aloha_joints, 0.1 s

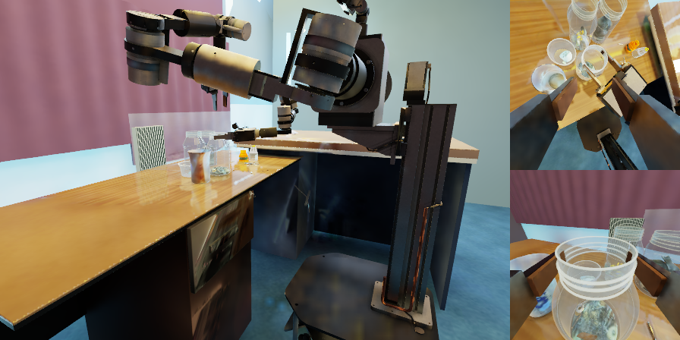R joints -17 101 -10 -93 -14 81 95, 547 64 169, 90 42 -8, 42 -91 0, 70. L joints -18 73 -11 -104 -92 78 -76, 487 129 301, 31 -38 -87, -31 -91 29, 41. Camera -160 1014 290, 47 -85 -23, -88 -48 0
[-0.313, 1.269, -0.192, -1.819, -1.614, 1.364, -1.320, 0.56, -0.305, 1.765, -0.174, -1.622, -0.243, 1.412, 1.652, 0.95]

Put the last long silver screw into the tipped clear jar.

[-0.313, 1.269, -0.192, -1.819, -1.614, 1.364, -1.320, 0.56, -0.310, 1.761, -0.169, -1.625, -0.245, 1.409, 1.647, 0.40]
